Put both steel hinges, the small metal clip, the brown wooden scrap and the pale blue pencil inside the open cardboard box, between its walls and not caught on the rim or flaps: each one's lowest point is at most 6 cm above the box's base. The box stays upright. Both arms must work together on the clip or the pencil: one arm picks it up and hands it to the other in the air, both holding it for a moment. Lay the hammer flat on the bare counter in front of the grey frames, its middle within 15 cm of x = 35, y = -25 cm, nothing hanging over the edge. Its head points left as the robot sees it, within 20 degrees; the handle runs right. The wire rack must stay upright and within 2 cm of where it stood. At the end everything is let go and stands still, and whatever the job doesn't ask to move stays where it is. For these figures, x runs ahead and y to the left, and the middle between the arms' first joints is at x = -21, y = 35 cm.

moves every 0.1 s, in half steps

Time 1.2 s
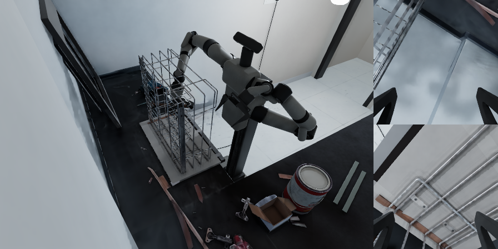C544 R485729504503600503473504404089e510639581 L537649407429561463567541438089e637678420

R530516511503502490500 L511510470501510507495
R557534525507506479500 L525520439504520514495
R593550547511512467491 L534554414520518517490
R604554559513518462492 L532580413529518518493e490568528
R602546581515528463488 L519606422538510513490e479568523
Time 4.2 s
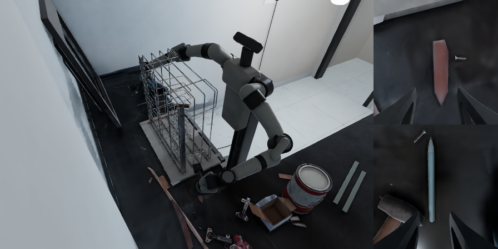C544 R422744572492600496449500586033e498654570 L515744379490592537597500524046e601677397

L503500495
L500498496
hold
hold
hold
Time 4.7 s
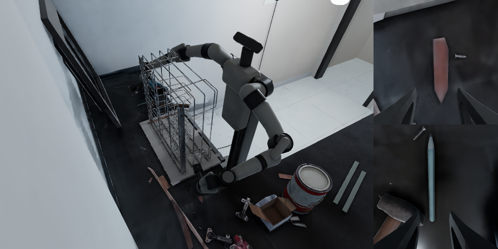C544 R422744572493600496450500587033e498654569 L515743378490593536597501525046e601676397

hold
hold
hold
hold
Le496472491
Le488444485
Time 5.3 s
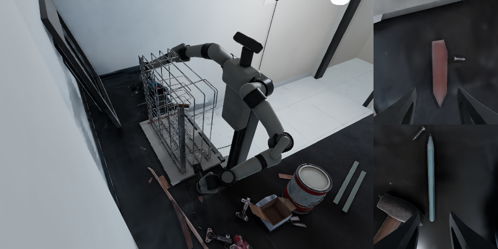C544 R422744572493600496450500587033e498654569 L515744379490592537597500525046e601674396

L499494493e482430484
L495484488e479436489
L494486490
L497490489
L504500493
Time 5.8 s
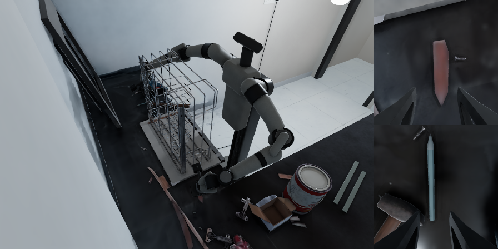C544 R422744572493600496450500587033e498654569 L514743379491593537597500525046e598666394

L505500496
hold
hold
hold
hold
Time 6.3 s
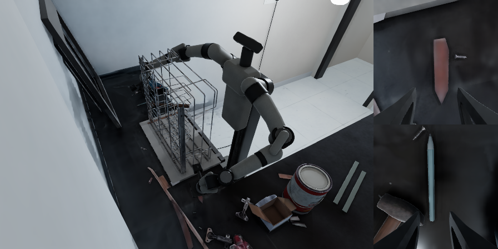C544 R422744572493600496450500587033e498655569 L515743379490593536597500525046e597664394

hold
hold
hold
R500526496 L503526506
R498552490 L507550513501500503500
R500560487 L511562517
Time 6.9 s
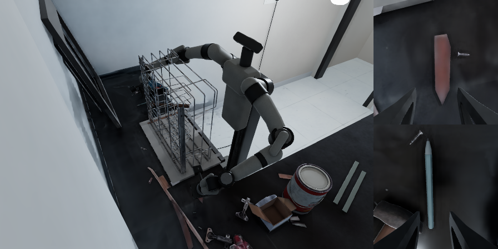C544 R421749572493600496451500587033e497657567 L515747378488593535597502526046e597665395

R507558488 L510562523
R499538493 L504546518
R498526499 L499532511
R499520497 L499524511
R501518498 L500522509
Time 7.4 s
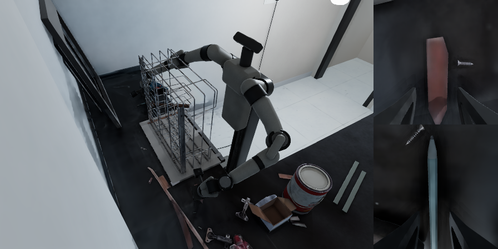C544 R421756571493600496451500587033e496663564 L516756381489593536597502525046e596670396

R501512498499498502468 L499520506
R499506497499498502468 L501520507
R500502500502500501482 L501514507501500498460
R500502500 L502508505500500500460
L497508505500498500469
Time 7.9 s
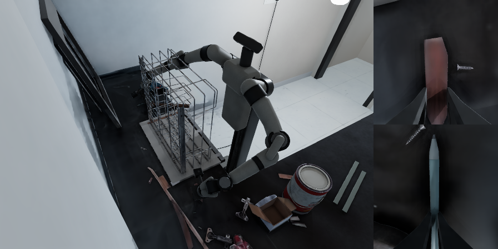C544 R421758571493600496450500587007e496663563 L516757382489592537597502525022e596671396

R500500500500500500495 L500500500500500500479
R500500500500500500494 L500500500500500500479
R500500500500500500494 L500500500500500500479
hold
hold
R503472504500494500494 L502482501499500497490
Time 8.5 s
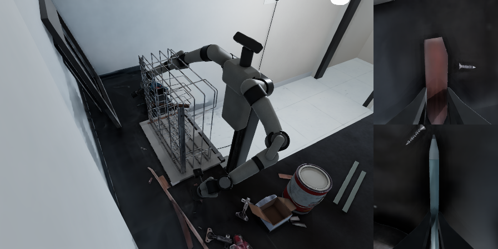C544 R421758571493600496450500587007e496663563 L516757381489592537597502525022e596671396

R506444505499488502494 L505462498
R525430522499470502494 L525442486495486493490
R538424536498454504494 L548434473490472488490
R580440533493448496494 L577424461486458484490
R611456529493448492494 L594418455485450481490
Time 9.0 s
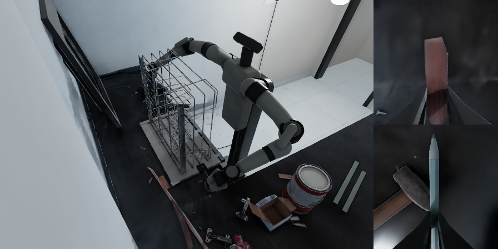C544 R435745571497599488422505562007e506645579 L526742378489595531589495546022e605652395

R631472517490452488494 L608420450483448480490
R633480509488460489494 L613426449481450481490
R632486499485466490494 L621448451484454483490
R631488492485470490494 L626466449486458484490
R627488479482474491494 L631478449487458482490
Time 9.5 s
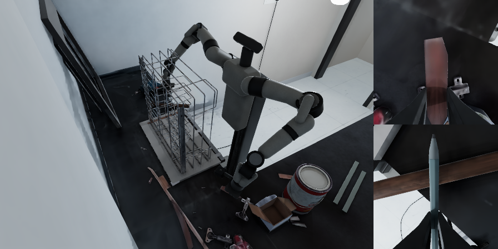C544 R470743569513596476407520531007e521627586 L556730367495599516562491578022e615625402

R625488469481476492494 L628478454488458485490
R617488453478476495494 L624478453487460486490
R609490442477478497494 L628478450486458484490
R595490423474480498494 L625488451486456484490
R589492409471480498494 L621496455486456484490
